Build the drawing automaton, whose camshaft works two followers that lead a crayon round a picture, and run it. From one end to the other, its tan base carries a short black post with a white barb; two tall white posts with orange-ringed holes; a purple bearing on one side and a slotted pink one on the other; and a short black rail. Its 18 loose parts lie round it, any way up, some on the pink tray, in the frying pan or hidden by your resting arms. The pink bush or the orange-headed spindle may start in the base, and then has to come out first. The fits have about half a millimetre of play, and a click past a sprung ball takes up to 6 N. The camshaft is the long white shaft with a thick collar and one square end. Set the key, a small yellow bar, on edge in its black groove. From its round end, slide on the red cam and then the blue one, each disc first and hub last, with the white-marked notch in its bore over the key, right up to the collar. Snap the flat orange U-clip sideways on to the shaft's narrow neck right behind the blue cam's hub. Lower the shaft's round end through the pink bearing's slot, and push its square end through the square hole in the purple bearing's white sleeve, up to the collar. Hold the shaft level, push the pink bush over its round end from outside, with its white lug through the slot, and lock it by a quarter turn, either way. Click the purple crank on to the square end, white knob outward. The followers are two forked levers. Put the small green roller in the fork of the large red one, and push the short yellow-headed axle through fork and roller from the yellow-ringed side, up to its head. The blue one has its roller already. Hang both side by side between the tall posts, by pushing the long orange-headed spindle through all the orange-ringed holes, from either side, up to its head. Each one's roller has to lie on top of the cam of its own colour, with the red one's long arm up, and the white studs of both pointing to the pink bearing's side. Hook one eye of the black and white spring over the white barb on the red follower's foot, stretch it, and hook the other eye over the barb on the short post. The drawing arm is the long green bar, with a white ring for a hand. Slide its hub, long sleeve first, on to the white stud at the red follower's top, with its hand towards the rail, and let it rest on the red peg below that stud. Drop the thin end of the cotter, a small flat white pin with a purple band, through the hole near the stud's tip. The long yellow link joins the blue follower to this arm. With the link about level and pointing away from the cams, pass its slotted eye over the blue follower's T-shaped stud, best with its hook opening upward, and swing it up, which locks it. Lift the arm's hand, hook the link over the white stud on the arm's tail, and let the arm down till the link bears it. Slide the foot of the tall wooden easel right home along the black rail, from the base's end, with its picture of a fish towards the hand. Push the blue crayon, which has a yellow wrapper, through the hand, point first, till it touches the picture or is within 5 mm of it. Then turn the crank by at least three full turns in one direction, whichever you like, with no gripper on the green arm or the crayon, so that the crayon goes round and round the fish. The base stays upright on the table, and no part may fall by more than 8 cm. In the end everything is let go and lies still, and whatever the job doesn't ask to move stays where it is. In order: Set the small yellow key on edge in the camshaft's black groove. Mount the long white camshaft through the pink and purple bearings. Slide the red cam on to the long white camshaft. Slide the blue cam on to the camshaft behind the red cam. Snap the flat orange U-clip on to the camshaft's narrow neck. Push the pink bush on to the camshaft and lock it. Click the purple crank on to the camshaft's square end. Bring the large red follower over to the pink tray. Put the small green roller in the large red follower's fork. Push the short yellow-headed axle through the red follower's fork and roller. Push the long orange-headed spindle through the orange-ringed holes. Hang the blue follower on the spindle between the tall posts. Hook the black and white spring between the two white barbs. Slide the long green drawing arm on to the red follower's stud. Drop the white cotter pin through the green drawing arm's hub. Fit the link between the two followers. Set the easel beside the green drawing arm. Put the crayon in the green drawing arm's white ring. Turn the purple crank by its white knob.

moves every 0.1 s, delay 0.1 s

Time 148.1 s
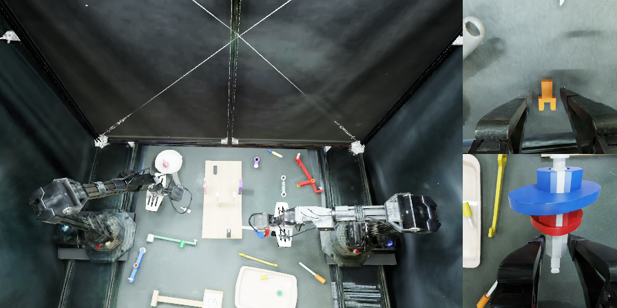C564 R543785304474597500502500600022 L431810343502600500484501401032

L495509498
L495506497
L495504498
L494503498
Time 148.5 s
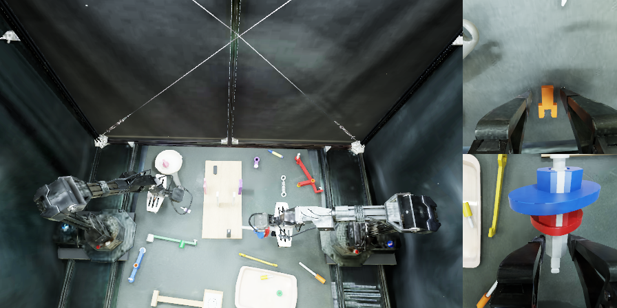C564 R543785304474597500502500600022 L431813343502600500484501401032

L494503498
L494503498
L495502498
L497501500
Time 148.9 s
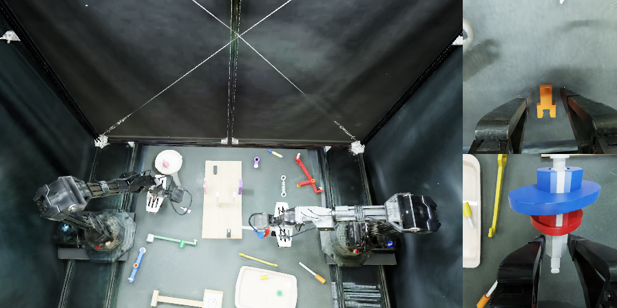C564 R543785304474597500502500600022 L430813342501600500484500401032

L496501499
L496501499
L497501499
L498501499
L498501500
L498501499
L498501500
L498501499
L498501499
L498501499
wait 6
L498501499
L499500500500500500468
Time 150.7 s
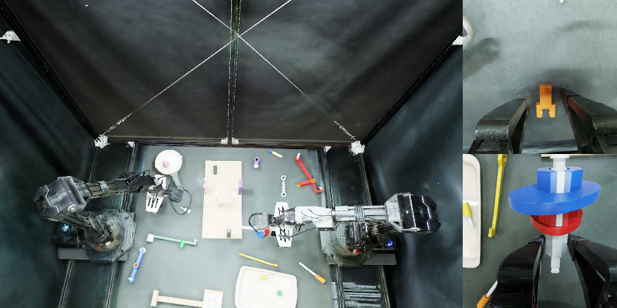C564 R543785304474597500502500600022 L430813342502600500484500401032

L500500500500500500468
L501488500500500500482
L503475500500500500488
L505465501501500498488
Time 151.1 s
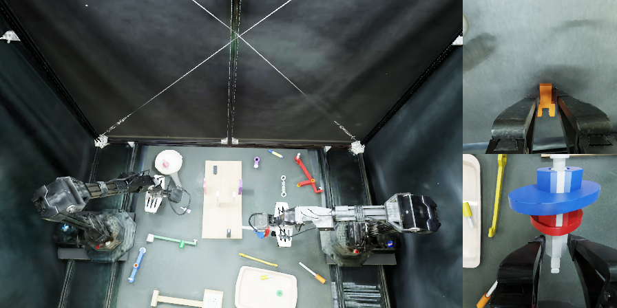C564 R543785304474597500502500600022 L428812341500600499485499401013

L508462503502500498488
L508473503502500497490
L508484504502501497490
L509491504502501497490
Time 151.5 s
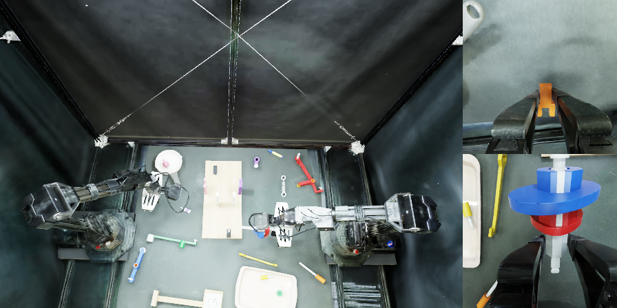C564 R543785304474597500502500600022 L428803341499600498485498401013

L509493504
L509494503
L509494504
L507495503
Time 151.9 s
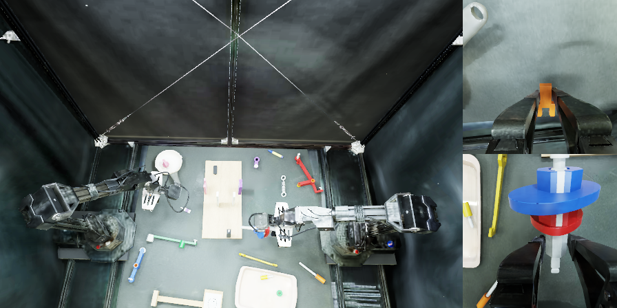C564 R543785304474597500502500600022 L429803342500600499485499401013

L504497501
L503498500
L502499500
hold
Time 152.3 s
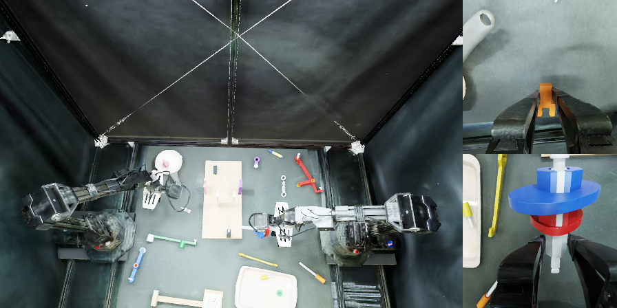C564 R543785304474597500502500600022 L430802342502600500484500401013

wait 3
R501499499499500495490 L517479503505499489490
R501497499498500490490 L534459505511498478490
R500497499499500491490 L550452505513497472490
R500498500499500496490 L557457503512497472490
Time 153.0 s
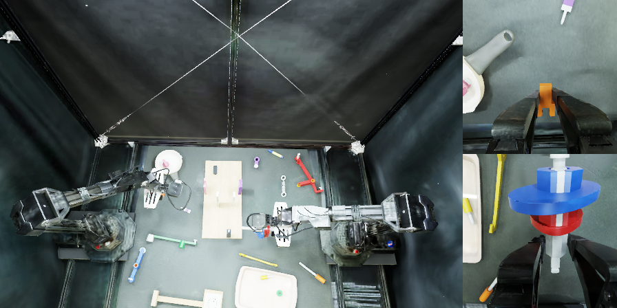C564 R543785304481598499502501600022 L437793344517598508487510401013

L564468498508498473490
L569475495506499474490
L572477489503500474490
L573477484501500474490
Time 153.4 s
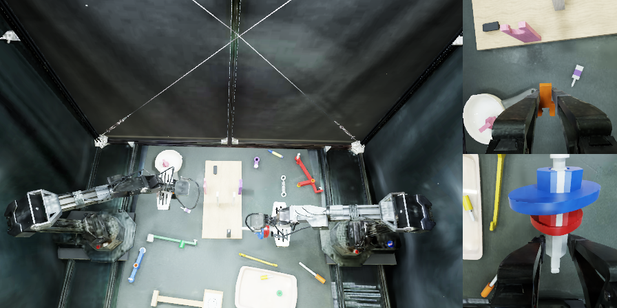C564 R544784304483599499502502600022 L460782342548586518495523403013

L570475477499501473490
L568473473498501473490
L565472469496502474490
L562471466495503474490
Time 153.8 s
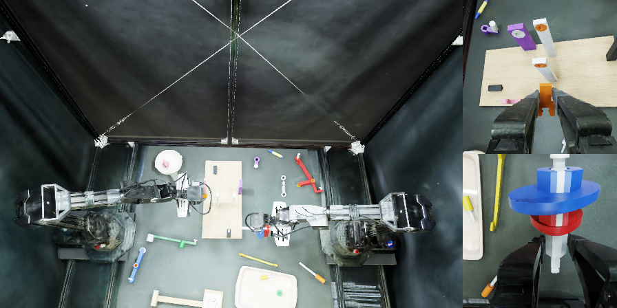C564 R543784304483598499502502600022 L484773334572567516501522403013

L561475464493503475490
L561477463492503475490
L562482463491504476490
L563486463493506477490
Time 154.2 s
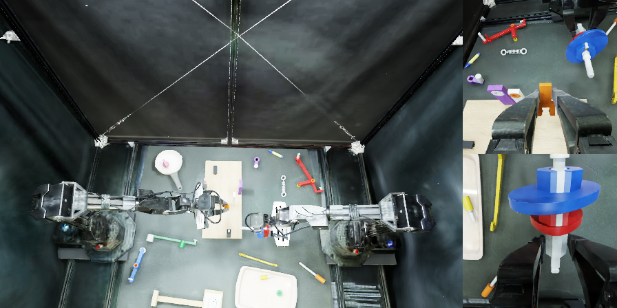C564 R543784304483598498502502600022 L505765321589544509504512401013

L563494460492507478490
L562498458491508479490
L539500472494506486490
L517498487498503493490
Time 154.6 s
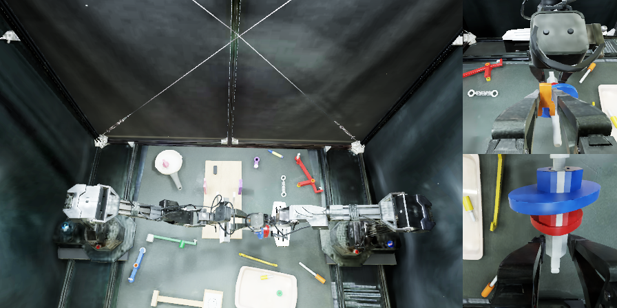C564 R543784304483598498502502600022 L526764307598521499499501400013

L505496498
L502497502
L501497502
L500497503
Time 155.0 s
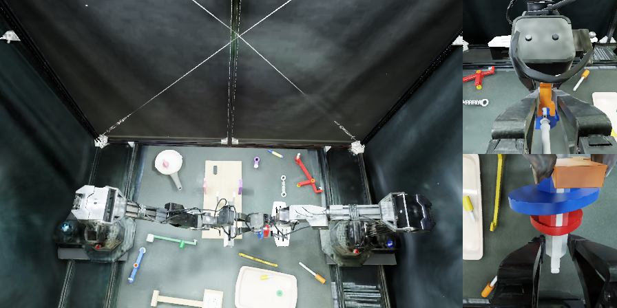C564 R543784304483598498502502600022 L529764305598518497497500400013

L501498502
L500499502
hold
hold
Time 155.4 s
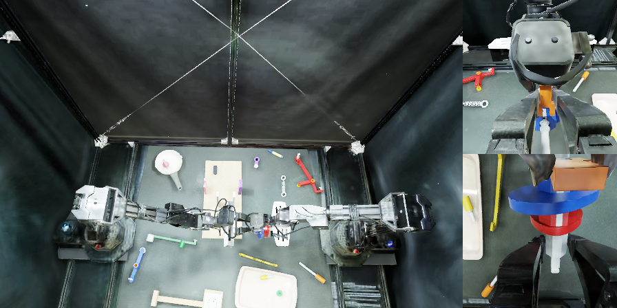C564 R543784304483598498502502600022 L529763305598517497497500400013

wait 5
L499504502
L497508502500499501490
L497512503
L496514501
L496514500
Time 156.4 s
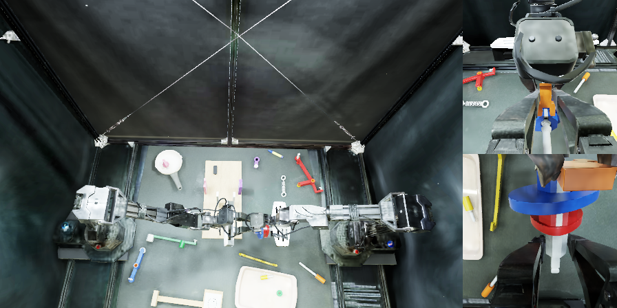C564 R543784304483598498502502600022 L529764306599516497497499400013

L496512500
L497509501
L497507500
L497507500
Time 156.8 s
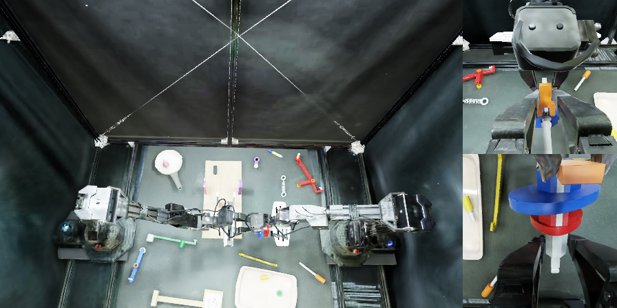C564 R543784304483598498502502600022 L529766306599516497498499400013

L497507500
L497507500
L498505500
L500503500
hold
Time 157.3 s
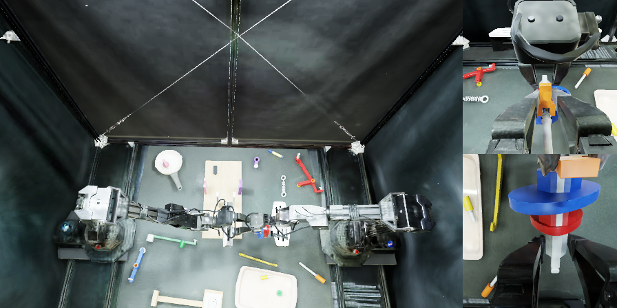C564 R543784304483598498502502600022 L528767306598517498498499400013

hold
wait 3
L501499499
L503499498501500501490
L503500498
